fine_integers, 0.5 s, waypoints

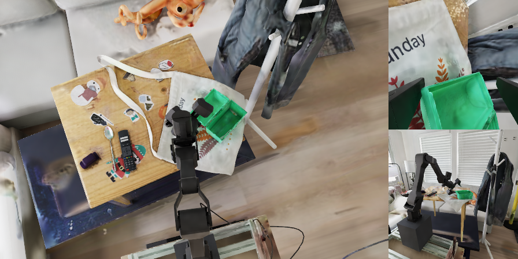R 498 -126 71, 76 -42 -50, 18 -60 78, 83. Camera 113 -19 1105, 29 -7 -96, -26 -96 0
49814,-12647,7112,21218,6711,8819,8279

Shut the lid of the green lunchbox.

48931,-13083,9511,21267,3493,11901,8248
